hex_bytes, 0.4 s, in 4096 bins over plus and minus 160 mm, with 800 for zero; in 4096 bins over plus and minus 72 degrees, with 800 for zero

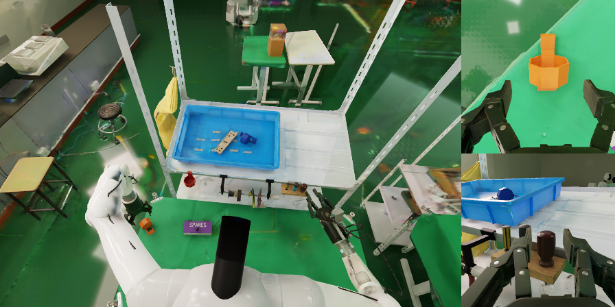R 405 957 578, -38 -14 92, 93 -4 38, 37. L -436 1189 540, -1 100 0, 75 0 66, 81. Camera 1281, 2 76 65, 100 -3 0

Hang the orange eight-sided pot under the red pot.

8008008008008008009917D982796B80080080022E
